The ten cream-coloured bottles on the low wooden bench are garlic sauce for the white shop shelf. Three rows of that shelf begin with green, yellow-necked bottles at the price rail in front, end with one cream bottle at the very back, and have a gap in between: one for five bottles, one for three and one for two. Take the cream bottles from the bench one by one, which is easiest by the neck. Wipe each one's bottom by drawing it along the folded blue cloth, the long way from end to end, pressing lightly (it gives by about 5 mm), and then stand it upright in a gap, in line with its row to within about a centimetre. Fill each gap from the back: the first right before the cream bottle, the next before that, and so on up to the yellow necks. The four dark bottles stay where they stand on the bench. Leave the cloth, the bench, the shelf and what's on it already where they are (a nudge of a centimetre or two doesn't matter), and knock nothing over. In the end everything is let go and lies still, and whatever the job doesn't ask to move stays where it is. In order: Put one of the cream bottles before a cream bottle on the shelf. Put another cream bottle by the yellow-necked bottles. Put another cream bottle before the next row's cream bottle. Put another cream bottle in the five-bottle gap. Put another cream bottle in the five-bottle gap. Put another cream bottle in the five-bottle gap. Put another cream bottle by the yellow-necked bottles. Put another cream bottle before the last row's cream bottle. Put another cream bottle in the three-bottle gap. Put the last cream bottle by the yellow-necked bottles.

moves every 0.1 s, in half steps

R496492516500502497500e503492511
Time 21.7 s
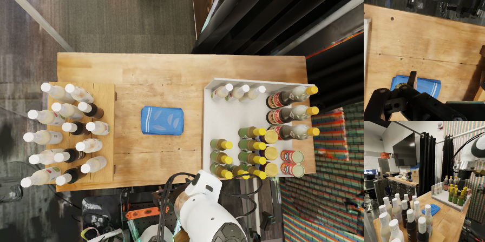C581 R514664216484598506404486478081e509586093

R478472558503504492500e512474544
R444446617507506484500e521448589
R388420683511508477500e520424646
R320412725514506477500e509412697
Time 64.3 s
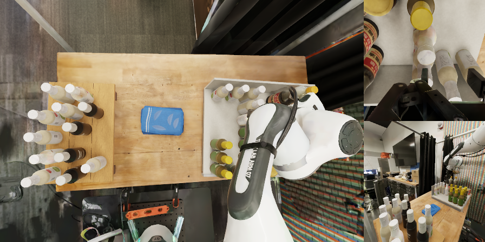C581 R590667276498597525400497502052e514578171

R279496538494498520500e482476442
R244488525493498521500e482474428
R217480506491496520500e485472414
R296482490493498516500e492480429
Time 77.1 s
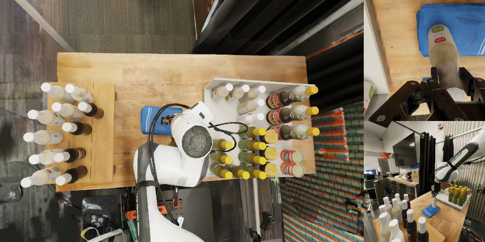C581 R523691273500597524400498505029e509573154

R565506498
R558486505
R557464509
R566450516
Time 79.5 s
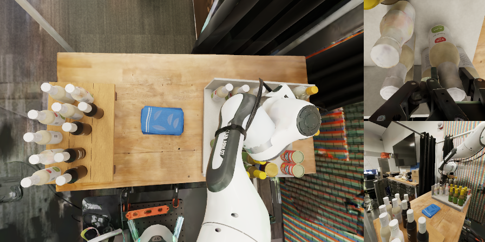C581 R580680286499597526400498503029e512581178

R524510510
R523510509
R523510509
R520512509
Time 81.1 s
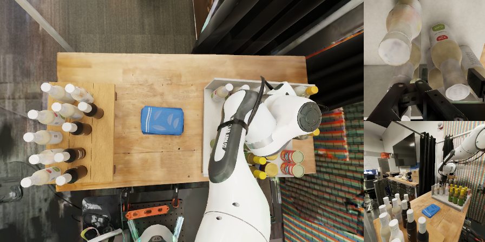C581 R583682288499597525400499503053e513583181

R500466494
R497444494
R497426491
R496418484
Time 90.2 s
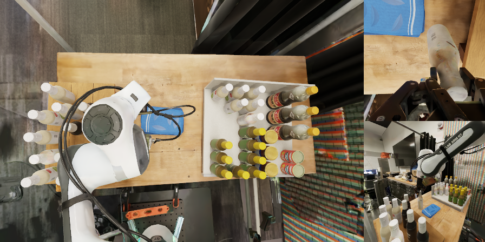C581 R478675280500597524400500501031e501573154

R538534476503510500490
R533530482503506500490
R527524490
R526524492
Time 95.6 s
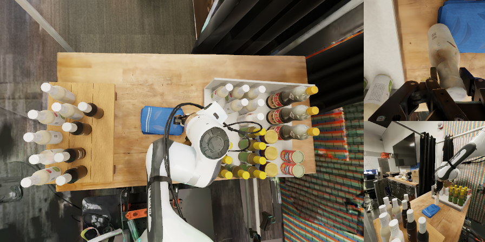C581 R534688274501597526400500504031e509573155

R569440496
R578442493
R582450495
R581458496
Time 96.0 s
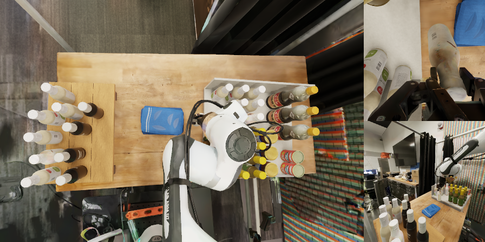C581 R546680273501597526400500504031e511572152

R581466499
R581470502
R583476508
R586482511
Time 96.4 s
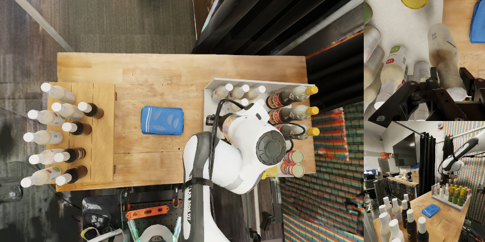C581 R559674272501596526400500504031e512573152

R589492513499498504490
R592500513
R592514516
R592524516
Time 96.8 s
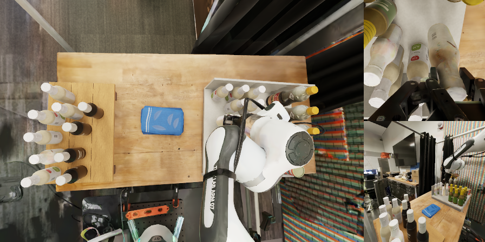C581 R572673272500596527400499503031e513574157

R579536518
R568544517
R545542517
R530538516
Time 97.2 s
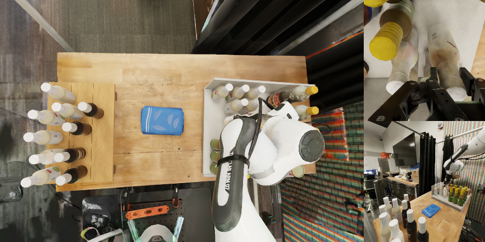C581 R581679272500597525400499503031e515576164

R517526514
R511514514
R510506513
R508502511
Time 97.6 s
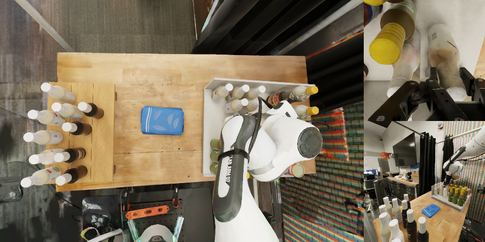C581 R582681273500597525400499502031e515577167

R507502510
R507504510
R507504507
R506504506
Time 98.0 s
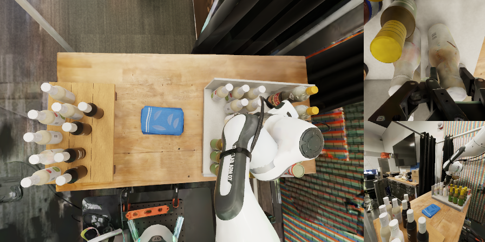C581 R582681274499597526400498503031e515577168

R504504504
hold
R500506500
R499510499
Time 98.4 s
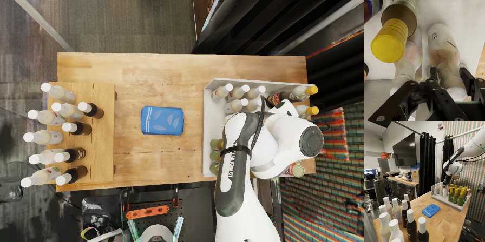C581 R583682274499597526400498503031e515578169

R499510499
R499508499
R499504499501500499522
R499506499501500499522
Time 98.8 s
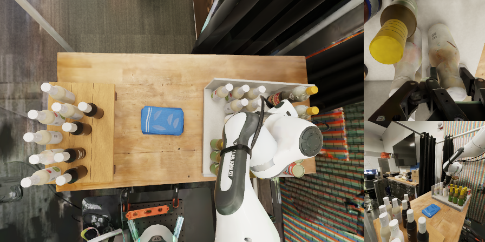C581 R583682274499597526400498503034e515578169

R499504499501500499522
R500504497501500499515
R499484496501500499507
R499466496
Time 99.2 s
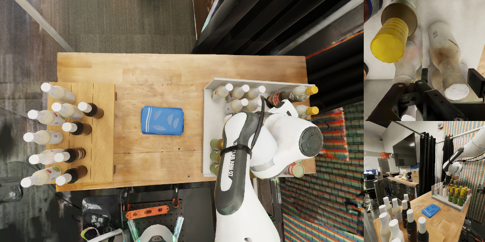C581 R583682275499596526400498503052e515578169

R496442496
R497424494
R494416489
R492414483494502503500
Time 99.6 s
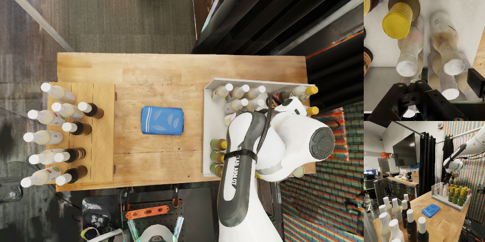C581 R584672277500596529400499502052e515576166

R492440480491502503500
R492466480491502503500
R494488480490504501500
R496500482490504501500
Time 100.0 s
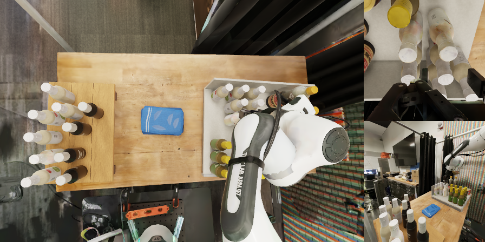C581 R583666276499595530400499502052e515575163

R496502482490504501500
R494500483492502500500
R496498487494502500500
R496496493
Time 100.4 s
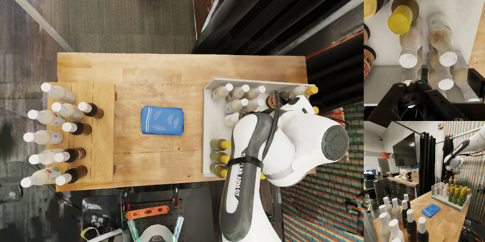C581 R583667275500596526400499503052e515575163

R496496496
R496496499
hold
hold
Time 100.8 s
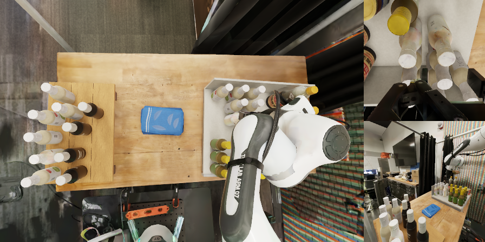C581 R583666274500597526400499503052e515575162

hold
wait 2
R480500514500498500500e496500504
R419494555499490499500e487502515
R327484609496480499500e472506528
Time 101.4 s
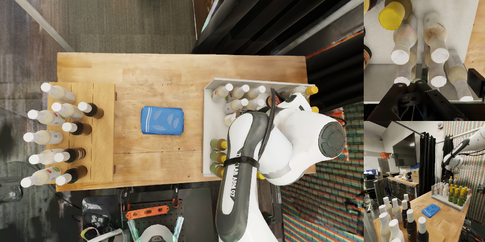C581 R577666277499597526400499501052e514575163

R217474658496470496500e453510544
R267478628497476497500e462508538
R205478631497472494500e449514548
R313492581497482497500e466512539
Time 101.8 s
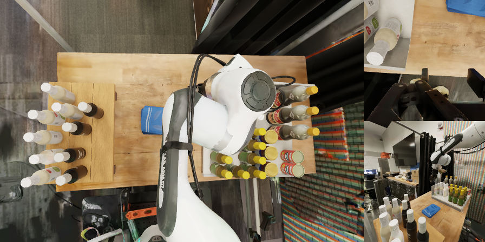C581 R534661297496597525401500486052e507576166

R224486581497474497500e450516543
R300492557497480497500e463514537
R194482549499472496500e442516538
R279490532500480497500e456514532
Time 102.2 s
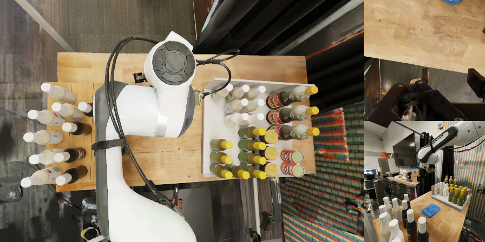C581 R495658304494597524404500473052e500577169

R190482511500474497500e440518531
R285490504499482499500e456514527
R220484478500478500500e443518525
R198482453501476501500e436518521
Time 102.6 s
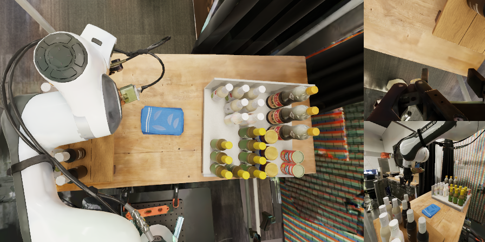C581 R454655301491597523408501462052e493578170

R268488462501482501500e450516518
R285488450500482503500e452516517
R357494466499488501500e466514517
R417498487499492501500e479512518
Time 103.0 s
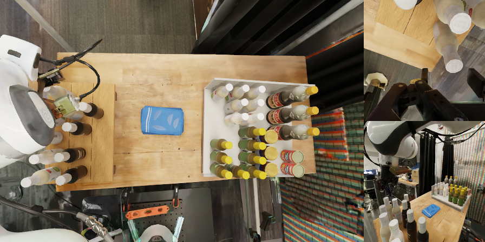C581 R422652291488597523412500453052e487579170

R459502504
R486506514
R496508516
R494508514
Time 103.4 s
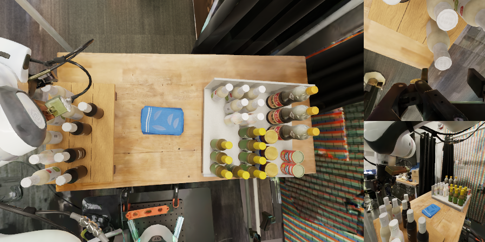C581 R419652291488597523412500453052e486579170

R493508513
R493506510
R493504507
R496502504
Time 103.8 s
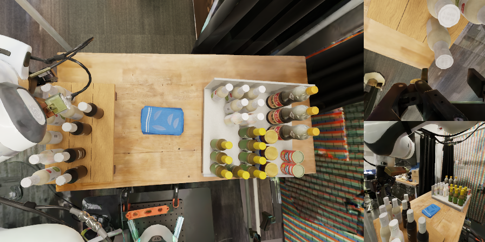C581 R418653292488597522412500453052e485580172

hold
hold
hold
hold
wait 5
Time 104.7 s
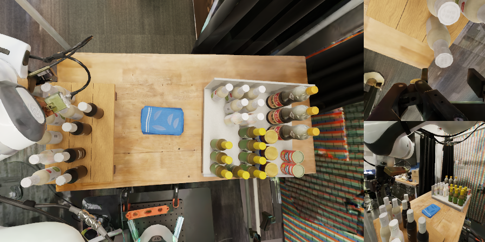C581 R418653292488597522412500452052e485580173

hold
R503516497
R503534497
R503556497
R500574500
R499576504
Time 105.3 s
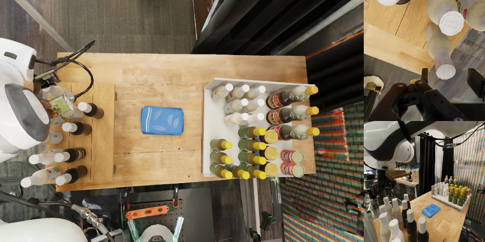C581 R419659291489597520412500452052e485581173

R496572507
R497556508506500503500
R499540507506500503500
R497524506506502503495
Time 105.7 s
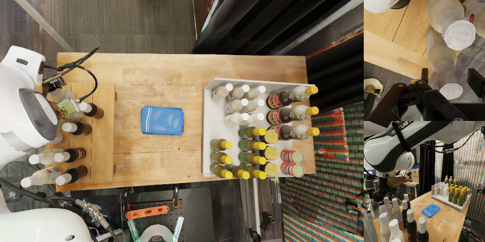C581 R419667291489597520412500452052e484582175

R497514506506502503495
R497508508506502503490
R497508508507502504494
R497508508507502504490
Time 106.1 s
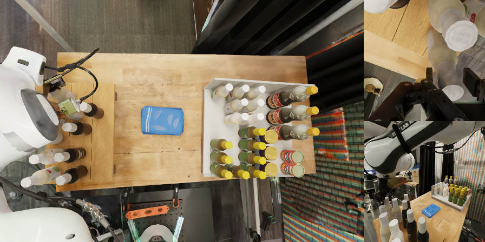C581 R419667292489597520412500452041e484582175

R499508504506502503495
R500506500501502501460
R501502499501502501464
R501498499500502500466
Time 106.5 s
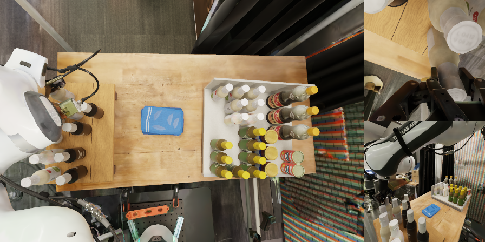C581 R418669292488597522412500452030e484582175

R500498500500502500471
R507482501500500500471
R514468503500500500471
R538456510500504500490
R561444513500506500490
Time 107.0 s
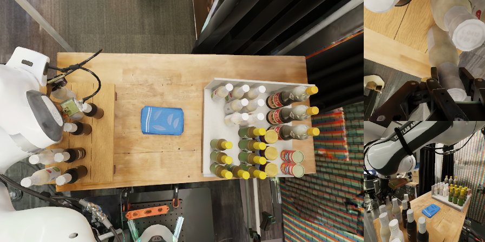C581 R421667294488596523411500454030e485581174

R581446513500510500490
R593452509497514500490
R596464501496516499490
R596472492494518500490
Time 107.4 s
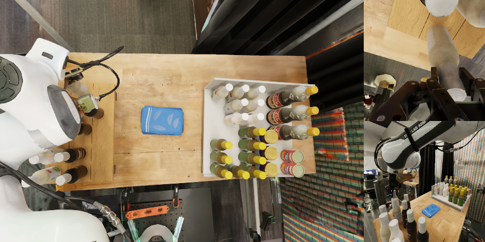C581 R434662298490596526408501461030e488579172

R595480482494520500490
R594484475494522500490
R592490465494522500490
R591494461497522500490
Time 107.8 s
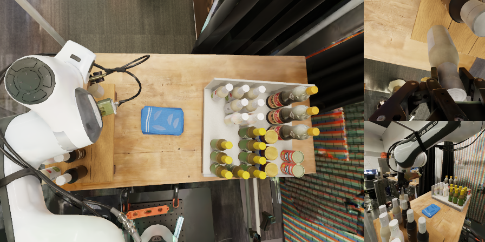C581 R448662297493597525404500471030e492577168

R591498455497522500490
R589500454500522500490
R588504453500522500490
R585506453503522500490
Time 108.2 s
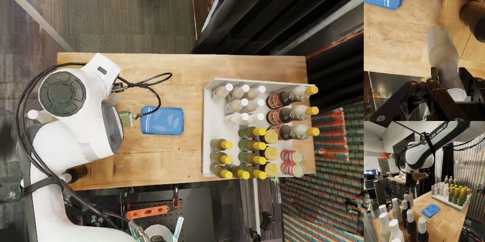C581 R462665291496597524402500483030e496575163

R581514451503522500490
R577522450503522500490
R571530450501522501490
R568538452501522501490
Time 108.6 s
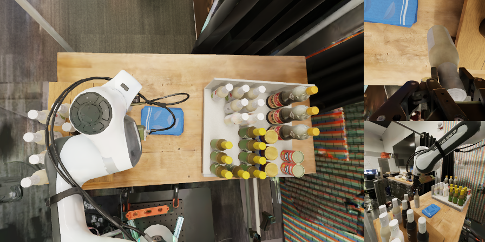C581 R473670285499597524400500494030e500573157

R564544454503520500490
R558546457503518500490
R541530468503514500490
R534526472503508500490
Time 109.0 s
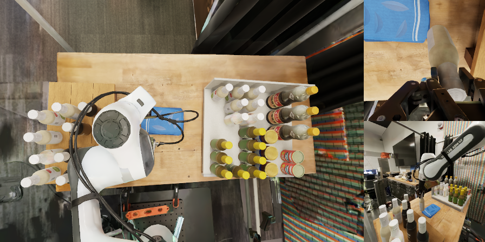C581 R481678279501597524400500502030e502573154

R528520480
R528518483
R526516486
R521512490
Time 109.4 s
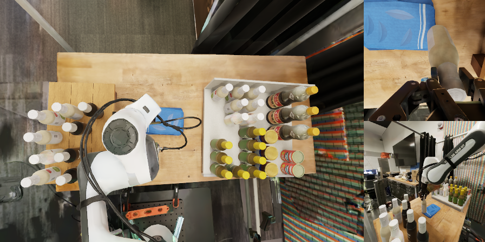C581 R484684276501597525400500505030e502572154

R517508494
R514504497
R514504500
R513504502
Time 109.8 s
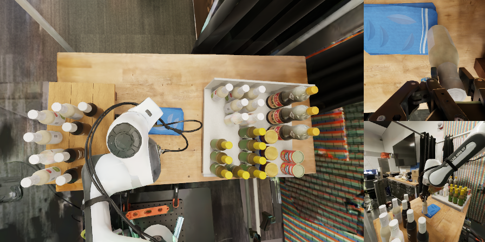C581 R485687274501597525400500505030e502572154

R514504503
R513502504
R510498507
R510494510
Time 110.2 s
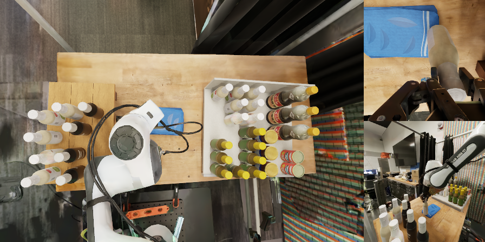C581 R486689273501597525400499505030e503572154

R508492511
R508492511
R508492511
R507492510
R506492509
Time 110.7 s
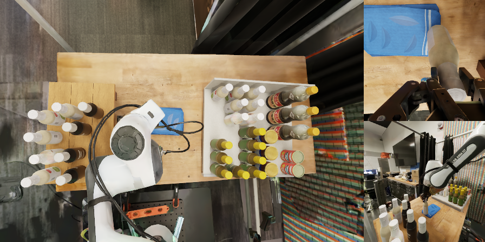C581 R487689274501597525400500505030e503572154

R503494509
R500494506
R499496504
hold
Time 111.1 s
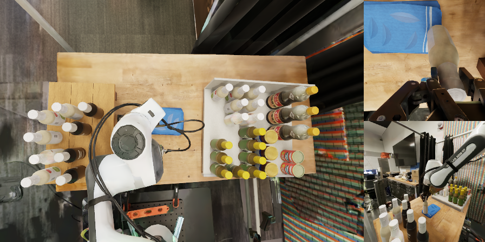C581 R487688275501596526400500504030e503572154

hold
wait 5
R500514497
R500524497499502501490
R510528499
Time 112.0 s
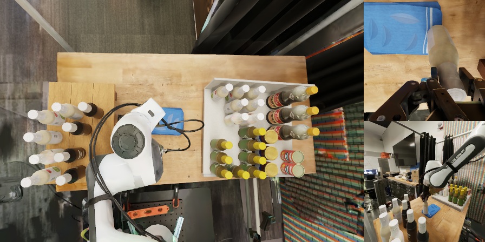C581 R487689274501597525400500504030e503573155

R518526499
R542518500
R564510499
R581510496504502504490
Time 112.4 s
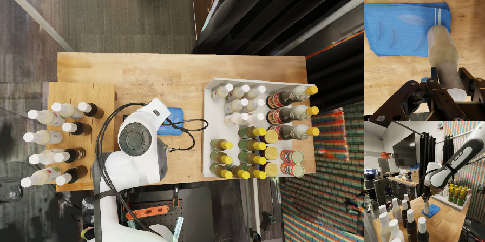C581 R493691275502597524400501504030e503573156

R588510492504502504490
R586510488504500504490
R584510485
R579510484
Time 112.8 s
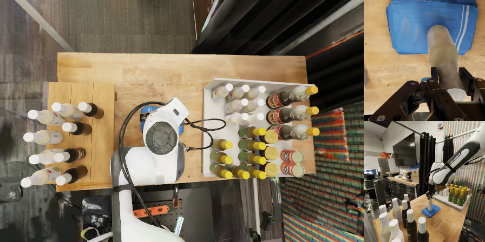C581 R507691275502597525400501504030e505573156

R581510482
R579510481
R579510481
R578510482
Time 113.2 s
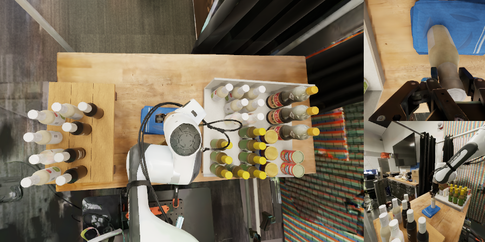C581 R519691275502597525400501504030e507573156

R578510482
R564506485
R552502488
R543480489
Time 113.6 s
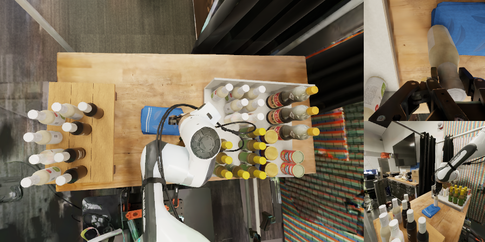C581 R530691273502597526400501504030e508573155

R540460489
R548444486
R558432482
R568430478
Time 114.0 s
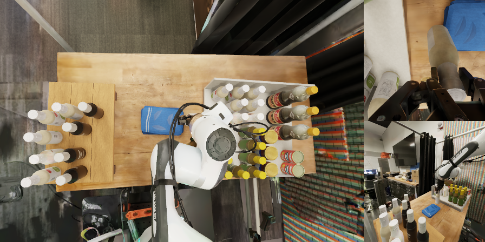C581 R538685273502597526400501504030e510573152

R574434478
R577442478
R577450481
R578458479
